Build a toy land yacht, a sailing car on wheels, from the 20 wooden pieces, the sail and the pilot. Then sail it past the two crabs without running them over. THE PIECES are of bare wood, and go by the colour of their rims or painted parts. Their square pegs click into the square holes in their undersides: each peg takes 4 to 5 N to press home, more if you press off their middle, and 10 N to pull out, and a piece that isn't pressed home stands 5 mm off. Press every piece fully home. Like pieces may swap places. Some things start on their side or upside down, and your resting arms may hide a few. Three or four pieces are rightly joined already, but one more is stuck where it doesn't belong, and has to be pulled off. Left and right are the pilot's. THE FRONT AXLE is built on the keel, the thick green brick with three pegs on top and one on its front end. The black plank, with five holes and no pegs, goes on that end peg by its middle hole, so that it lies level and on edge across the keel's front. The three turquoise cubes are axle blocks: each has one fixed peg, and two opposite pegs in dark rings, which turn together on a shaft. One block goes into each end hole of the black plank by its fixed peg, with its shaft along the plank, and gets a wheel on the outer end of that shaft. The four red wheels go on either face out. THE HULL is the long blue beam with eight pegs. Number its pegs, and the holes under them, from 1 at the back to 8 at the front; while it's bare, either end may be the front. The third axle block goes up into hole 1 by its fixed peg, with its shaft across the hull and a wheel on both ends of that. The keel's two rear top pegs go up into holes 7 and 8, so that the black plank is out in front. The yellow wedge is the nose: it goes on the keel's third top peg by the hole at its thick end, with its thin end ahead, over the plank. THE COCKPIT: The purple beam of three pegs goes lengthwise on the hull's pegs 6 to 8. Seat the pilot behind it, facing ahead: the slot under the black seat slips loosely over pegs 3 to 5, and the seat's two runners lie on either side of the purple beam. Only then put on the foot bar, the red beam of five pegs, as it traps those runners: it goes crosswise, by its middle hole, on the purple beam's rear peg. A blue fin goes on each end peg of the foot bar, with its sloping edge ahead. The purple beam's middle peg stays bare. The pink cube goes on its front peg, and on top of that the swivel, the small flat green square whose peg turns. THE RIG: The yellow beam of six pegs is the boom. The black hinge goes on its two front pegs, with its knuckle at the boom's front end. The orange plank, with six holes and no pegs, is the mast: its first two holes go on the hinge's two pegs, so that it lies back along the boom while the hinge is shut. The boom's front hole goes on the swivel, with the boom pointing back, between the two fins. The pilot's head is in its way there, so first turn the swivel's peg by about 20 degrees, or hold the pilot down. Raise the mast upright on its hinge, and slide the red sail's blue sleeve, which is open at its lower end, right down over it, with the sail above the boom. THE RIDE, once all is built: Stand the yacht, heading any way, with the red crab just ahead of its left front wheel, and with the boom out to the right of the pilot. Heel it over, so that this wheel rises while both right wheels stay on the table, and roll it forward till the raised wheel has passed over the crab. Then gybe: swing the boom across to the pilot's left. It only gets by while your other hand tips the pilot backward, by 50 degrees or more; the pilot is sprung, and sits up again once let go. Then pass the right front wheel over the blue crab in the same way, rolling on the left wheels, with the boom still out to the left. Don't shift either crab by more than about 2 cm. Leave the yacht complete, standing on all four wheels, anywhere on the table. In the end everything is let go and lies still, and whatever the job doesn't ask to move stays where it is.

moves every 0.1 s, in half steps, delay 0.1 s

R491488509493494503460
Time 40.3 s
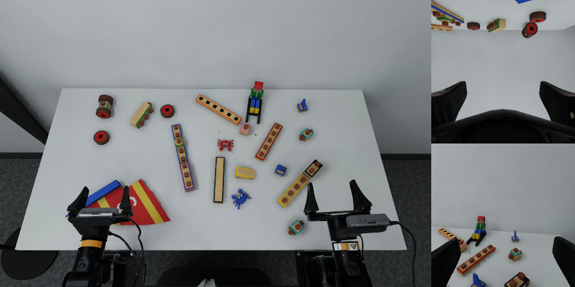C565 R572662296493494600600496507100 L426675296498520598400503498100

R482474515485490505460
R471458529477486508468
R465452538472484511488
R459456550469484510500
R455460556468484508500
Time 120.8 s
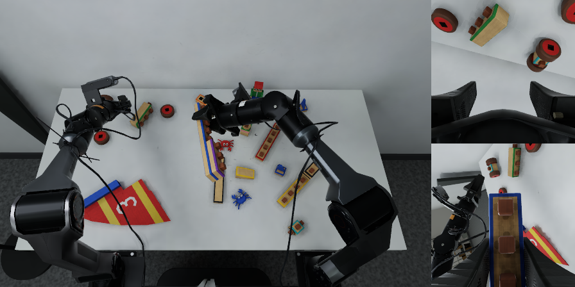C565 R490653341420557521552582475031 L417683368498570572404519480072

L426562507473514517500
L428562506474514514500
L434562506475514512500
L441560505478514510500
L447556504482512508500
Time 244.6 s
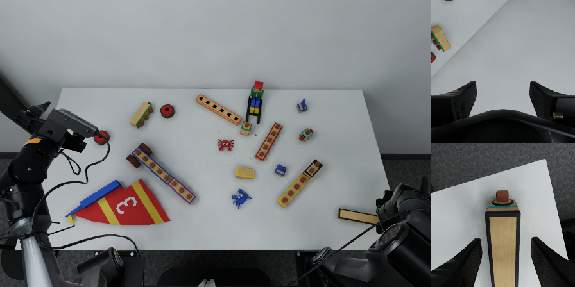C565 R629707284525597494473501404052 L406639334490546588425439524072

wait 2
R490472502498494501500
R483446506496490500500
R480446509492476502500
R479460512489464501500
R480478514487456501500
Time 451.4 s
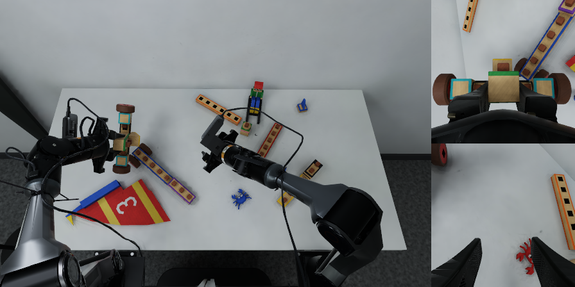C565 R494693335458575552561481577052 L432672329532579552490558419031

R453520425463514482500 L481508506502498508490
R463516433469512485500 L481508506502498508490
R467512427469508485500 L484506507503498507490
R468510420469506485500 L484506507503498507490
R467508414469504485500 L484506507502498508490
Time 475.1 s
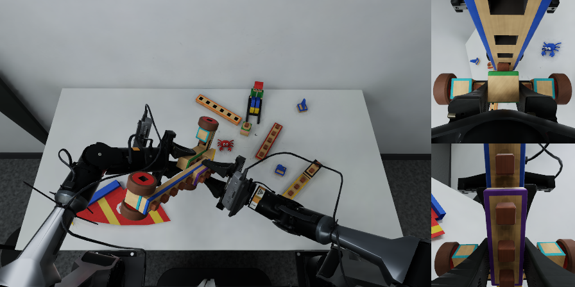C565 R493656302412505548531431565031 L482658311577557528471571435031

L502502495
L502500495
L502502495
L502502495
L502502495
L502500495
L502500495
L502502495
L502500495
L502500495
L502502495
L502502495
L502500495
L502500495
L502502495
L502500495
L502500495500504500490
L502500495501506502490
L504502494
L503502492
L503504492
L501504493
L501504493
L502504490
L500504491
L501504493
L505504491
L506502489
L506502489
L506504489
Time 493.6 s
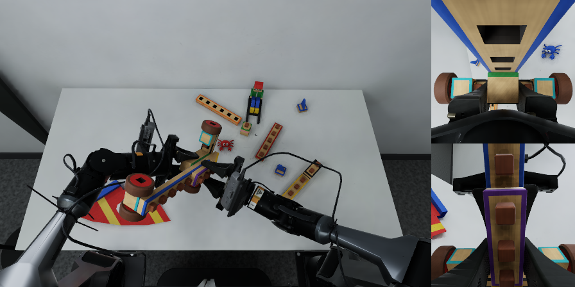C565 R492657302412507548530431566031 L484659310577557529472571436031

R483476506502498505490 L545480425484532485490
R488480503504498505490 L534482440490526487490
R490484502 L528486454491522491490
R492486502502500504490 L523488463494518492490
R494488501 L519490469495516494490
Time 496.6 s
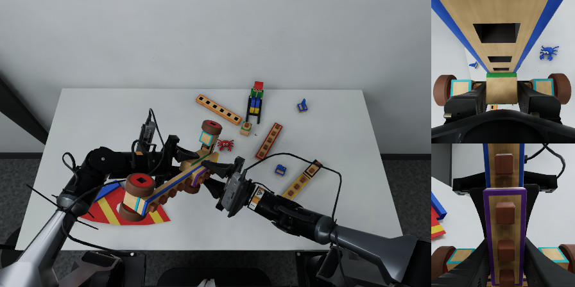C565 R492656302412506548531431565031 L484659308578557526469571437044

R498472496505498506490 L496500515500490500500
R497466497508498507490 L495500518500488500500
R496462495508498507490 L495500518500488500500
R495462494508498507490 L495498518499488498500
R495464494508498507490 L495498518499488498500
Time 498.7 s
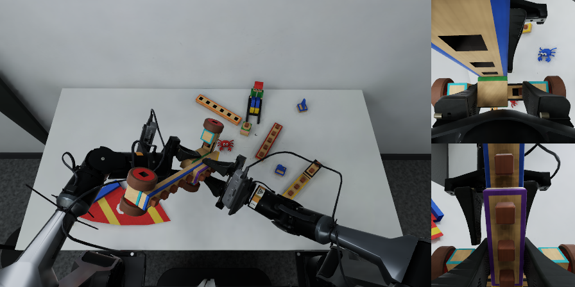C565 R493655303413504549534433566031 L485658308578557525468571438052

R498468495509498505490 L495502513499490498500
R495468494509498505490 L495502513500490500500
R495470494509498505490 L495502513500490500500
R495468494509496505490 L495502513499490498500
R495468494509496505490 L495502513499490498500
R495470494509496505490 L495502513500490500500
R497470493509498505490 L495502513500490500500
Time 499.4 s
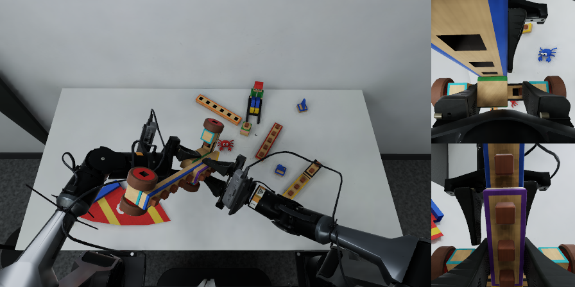C565 R493655303413504549534433566031 L485658308578557525468571438052

R495468494509498505490 L495502513499490498500
R495470494511496504490 L495502513497490499500
R495470494509496505490 L495502513500490500500
R495470494509498505490 L495502513499490498500
R497470493509498505490 L495502513499490498500
R497468493509496505490 L483492506497492499500
R495468494509496505490 L469480499497494499500
R516482510501506502490 L463468495501492497500
R536496530491516500490 L463460491503494497500
R559496548483526501490 L477460493508494494500
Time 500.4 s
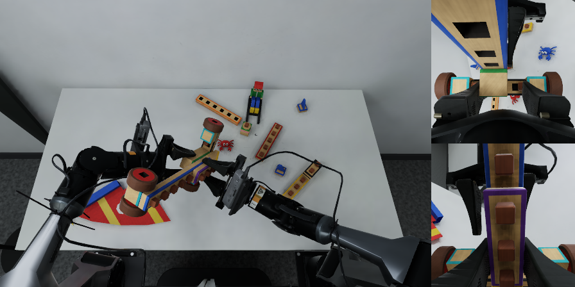C565 R493654303413504549534433566031 L481655308578556527470572438052

R575496563477534504490 L490466493509494491500
R570492558479532507490 L498474492507496492500
R566490549480530509490 L501484497504494494500
R564492539481526506490 L500490504502494495500
R554494531485522505490 L499494507500492496500
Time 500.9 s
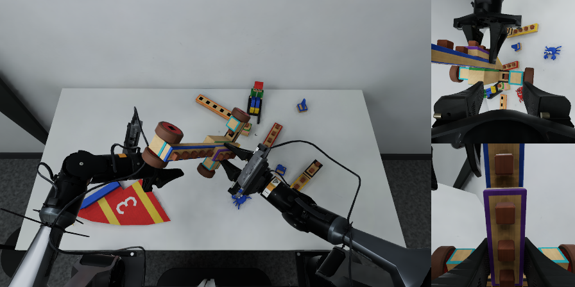C565 R506654314426509566551444565031 L479650306580553530471576442052

R559496533483522506490 L499496507498492496500
R563494533483524506490 L499496507498492496500
R556492527485520507490 L497494508498492496500
R559490528485522507490 L497494508498492496500
R564488530484524509490 L497496508498492496500
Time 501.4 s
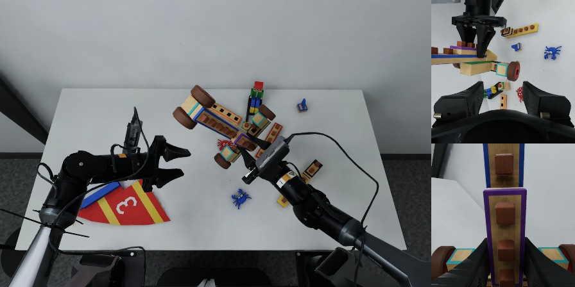C565 R519654322439515578566455560031 L479650306580553530471576442052

R555486525487522506490 L497496508498492496500
R562488525486522508490 L497496508498492496500
R567486527485522507490 L499496507498492496500
R561486523489520505490 L499494507498492496500
R562488520487520506490 L497494508498492496500
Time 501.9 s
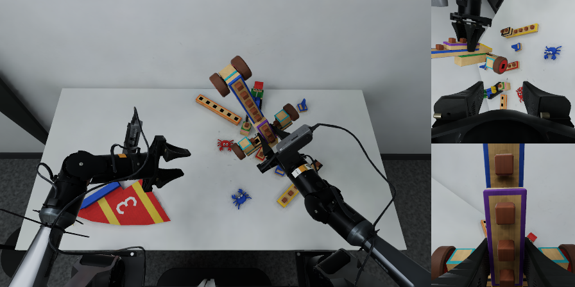C565 R533653329454521586580468550031 L479650306580553530471576442052

R566488520487522506490 L497496508498492496500
R565488521488522503490 L497496508498492496500
R568488519486522504490 L497494508498492496500
R572488518488522503490 L497494508498492496500
R569488517487520501490 L499496507498492496500
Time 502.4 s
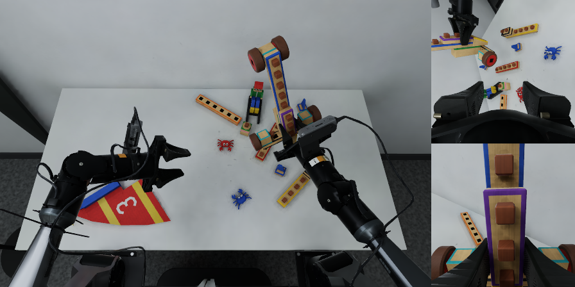C565 R548653335470528591591480536031 L479650306580553530471576442052

R571490516487520500490 L499496507498492496500
R573492515486520498490 L497496508498492496500
R575498514484520499490 L497496508498492496500
R576504513482520499490 L497494508498492496500
R578512513479520497490 L499496507498492496500
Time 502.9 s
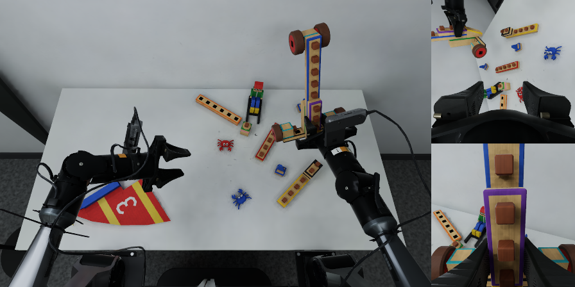C565 R565651340486535592597487520031 L479650306580553530471576442052

R580516512477520497490 L499496507498492496500
R552514507482512495490 L497496508498492496500
R552518503480510496490 L497496508498492496500
R560522501478510495490 L497496508498492496500
R573526502474514496490 L497496508498492496500
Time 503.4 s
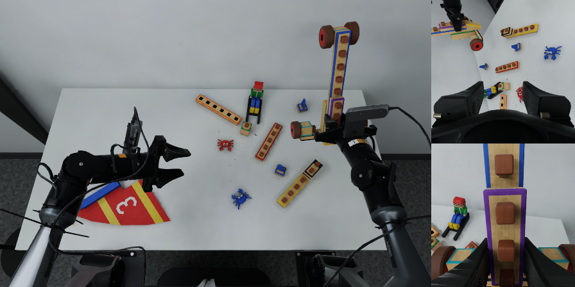C565 R580654342499546589599491506031 L479650306580553530471576442052

R574532499471514498490 L497494508498492496500
R573538495469514499490 L499496507498494496500
R568540491469512499490 L500496504
R565546484467510500490 L500498504
R563550478463510501490 L498498505
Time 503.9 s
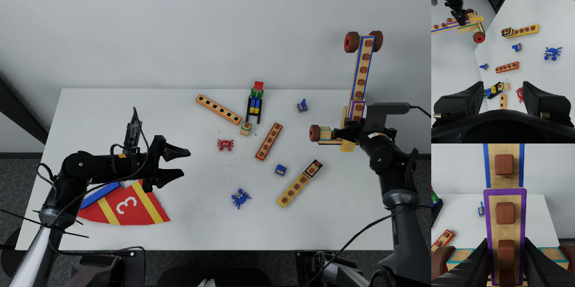C565 R596660343509561579600493493031 L479650306580552530472576441052

R552546479465506501490 L498498505
R549552473463506501490 L498498505
R549558467460506505490 L500498504
R537550470465504505490 L500498504
R531556462461504507490 L500498504
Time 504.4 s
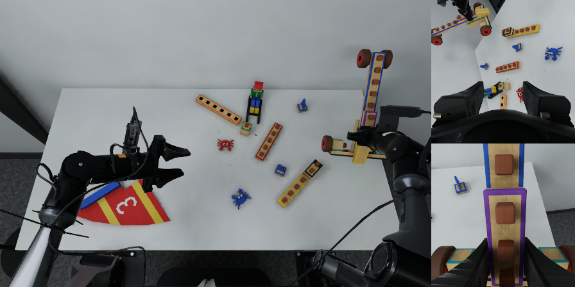C565 R608669339513577563599495485031 L479650306580552530472576441052

R530560455458506508490
R521548460466504507490
R516554453460504509490
R513558446457502511490
R510566436449504514490
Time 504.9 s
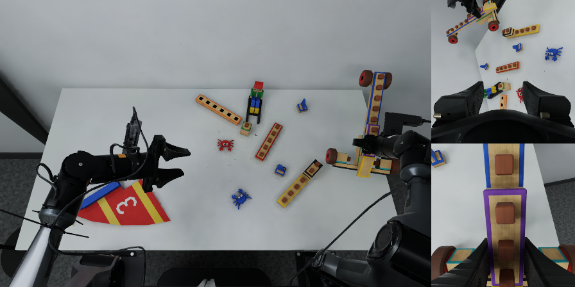C565 R614679334511589545598499479031 L479650306580552530473576441052

R506568427446504516490
R496564425447504518490
R491558427448502517490
R489538443461500511490
R491536456473496508490
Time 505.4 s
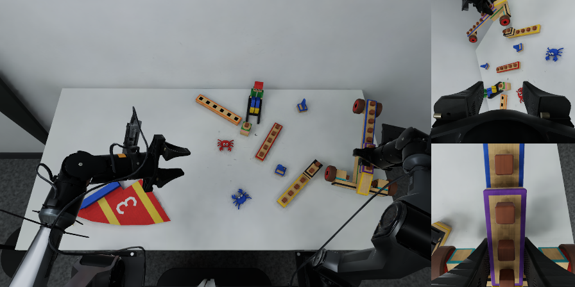C565 R616692325503598518596502472031 L479650306580552530474576441052

R491536467480496505490
R492540468482494504490
R490542469482494504490
R491532471484494503490
R490528474486494502490
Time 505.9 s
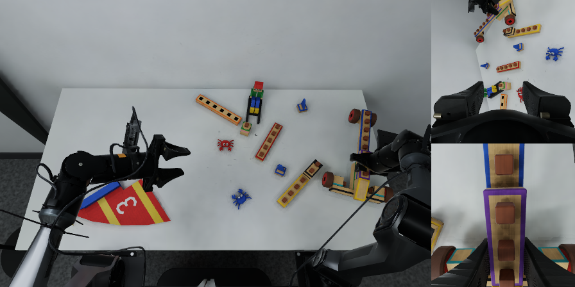C565 R616698323500599512596503471031 L479650306580552531474576441052

R491524476486494502490
R492524477486492502490
R491524476486492502490
R489524472486492502490
R488522473486492502490
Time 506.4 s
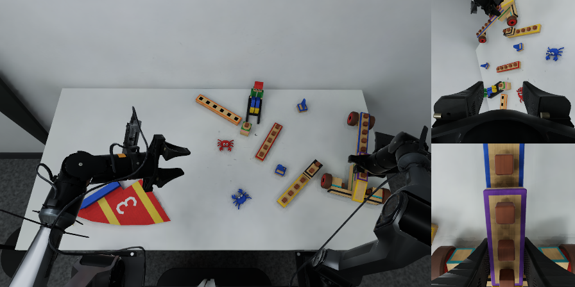C565 R616701322500599511595503470031 L479650306580552531474576441052

R488518475486492504490
R489514476486492504490
R489514476486492504490
R489514476486492504490
R489514476486492504490
R489514476486492504490
R489514476486492504490
R489514476486492504490
R490512478488492503490
R491510480490494502490
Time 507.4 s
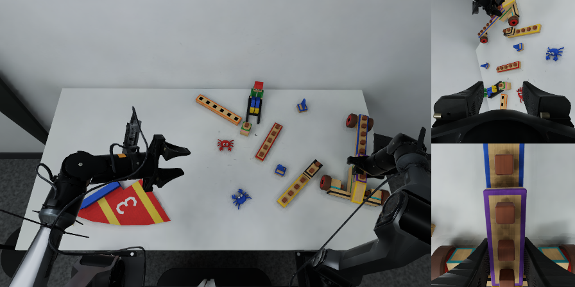C565 R616702322500600509596503471031 L479650306580552531474576441052

R493510484492496502490
R493510485492496502490
R493508485492496502490
R493508485492498502490
R493508485493498503490
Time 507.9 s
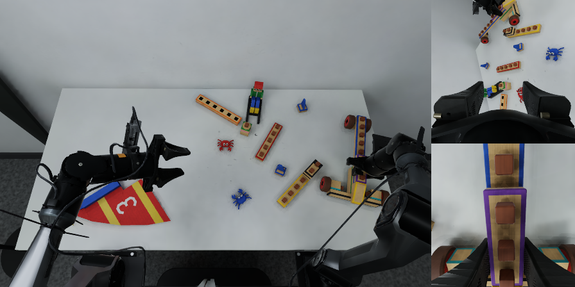C565 R615702321500600508596502472031 L479650306580552531474576441052

R494508487495498502490
R494508487495498502490
R494508487495498502490
R494508487495498502490
R494508487495498502490
R494508487495498502490
R495508489495498502490
R496508491
R498506495
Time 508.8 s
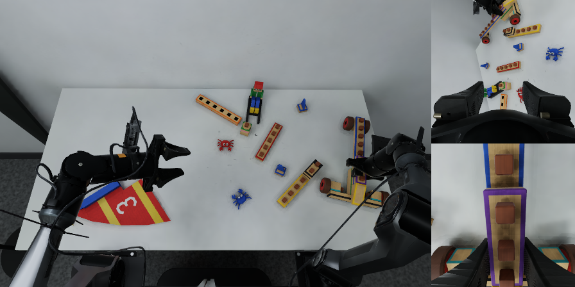C565 R615703320499600506596502473031 L479650306580552531474576441052

R498506495
R498506495
R498506495
R498506495
R498506495
R498504496
R499500498500500500490
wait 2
R499500498500500500523
R499500498500500500523
R500498500500500500515
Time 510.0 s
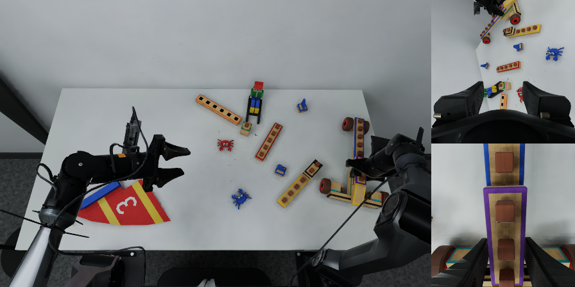C565 R615703319499600505596503473045 L479650306580552531474576441052

R502496505
R502496505
R502494505
R502494505
R502494505
R502494505
R502494505
R502494505
R502494505
R502494505
R502494505
R502496504
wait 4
R499464503
R498432501
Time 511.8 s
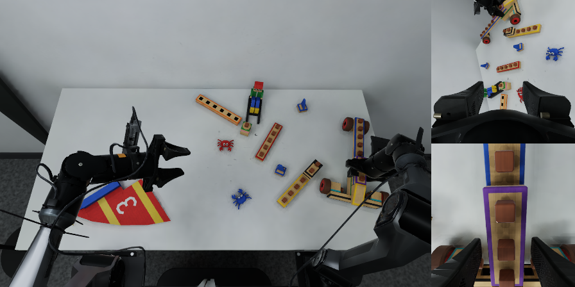C565 R615703320499600506596502473053 L479650306580552531474576441052

R470412516506504495500
R439408530510508489500
R418438537512510488500
R414466533513512490500
R417484529512512492500
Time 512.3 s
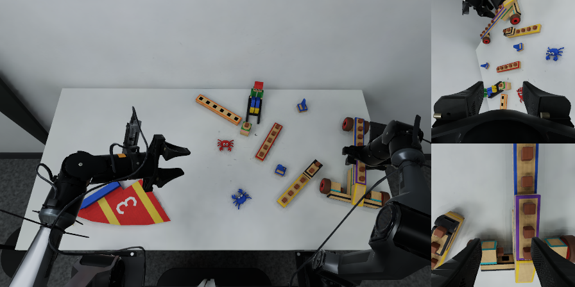C565 R606689325505599511596499471053 L479650306580552531474576441052

R443494515508508494500
R444502512509508496500
R435508512509508496500
R420512512510510498500
R441508510508506498500
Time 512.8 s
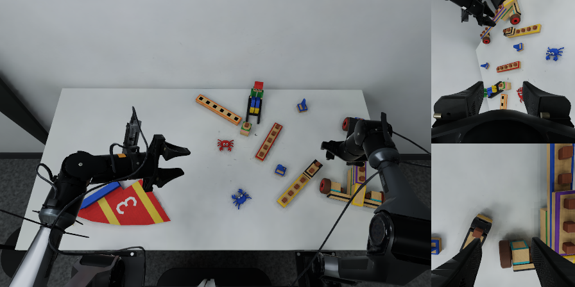C565 R592689329509599515594497466053 L479650306580552531474576441052

R441510505508506498500
R435514501508506498500
R420520499508508498500
R443514500506506499500
R443514495506506499500
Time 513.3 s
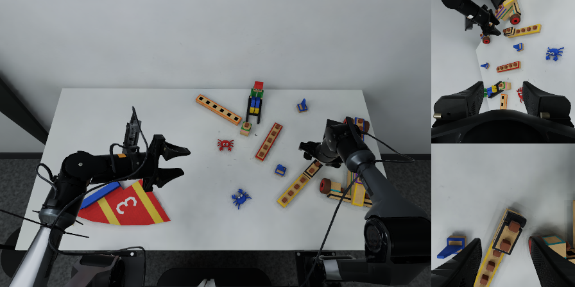C565 R578693329511598517593497463053 L479650306580552531474576441052

R436520490507504501500
R421526486509506500500
R442518489507504501500
R447516489507504501500
R448516487507502501500
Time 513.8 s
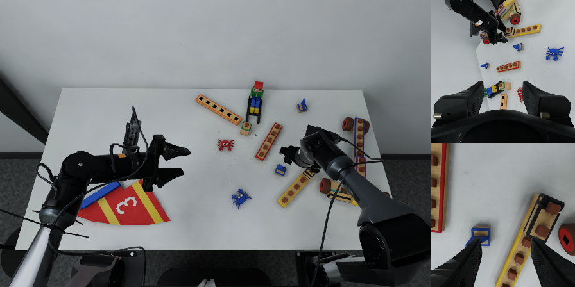C565 R565696327511597521592498460053 L479650306580552531474576441052

R447518485508504503500
R452516487508504503500
R469512490505502502500
R480516496
R488522497
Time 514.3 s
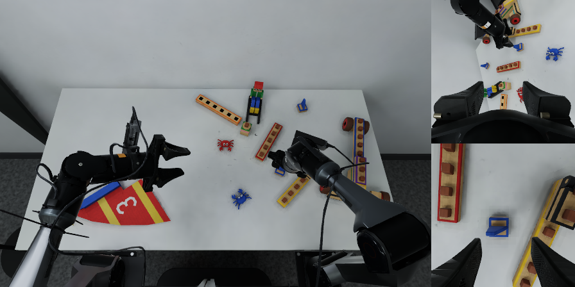C565 R557698325511596525591501459053 L479650306580552531474576441052

R490526498503500501500
R490526498
R490524498
R492524497
R492524497
